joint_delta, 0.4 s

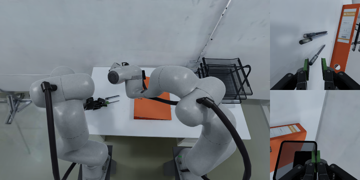R joints 32 21 14 -111 -63 131 -8, 557 88 199, 62 -23 -75, 78 21 58, 4. L joints -9 21 31 -152 -87 114 79, 375 276 33, 31 -77 -56, 22 -52 83, 30. Camera -94 47 1144, 47 1 -88, 2 -100 0

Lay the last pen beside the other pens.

R468495504495536588537496 L412402489463507699403499
